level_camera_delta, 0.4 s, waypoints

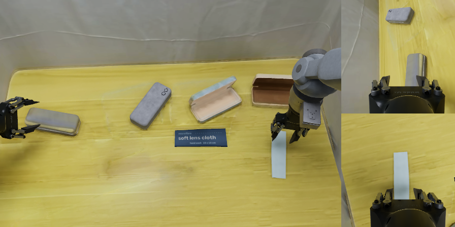R 322 961 428, -2 100 -9, -99 -1 16, 48. L -369 888 476, 42 71 57, -4 64 -76, 64. Camera 1012, 0 88 47, 100 0 0

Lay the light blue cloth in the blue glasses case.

R502537500500500500501 L500500500500500500499
